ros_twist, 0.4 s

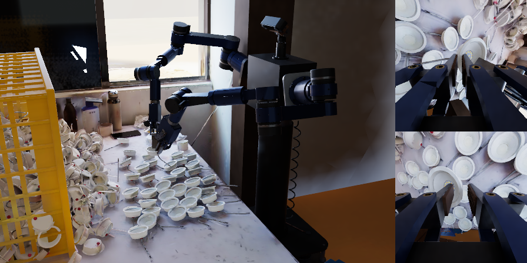R 532 -41 162, 13 38 -91, -40 -83 -40, 23. L 532 25 165, 20 -50 -84, 33 -77 54, 7. Camera 933 1618 845, -32 -88 -34, -94 34 0

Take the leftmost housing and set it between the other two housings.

right_twist: {linear: {x: 0.005, y: -0.001, z: 0.003}, angular: {x: 0.00, y: -0.01, z: -0.01}}
right_gripper: {position: 0.015}
left_twist: {linear: {x: 0.000, y: 0.000, z: 0.000}, angular: {x: 0.00, y: 0.00, z: 0.00}}
left_gripper: {position: 0.001}
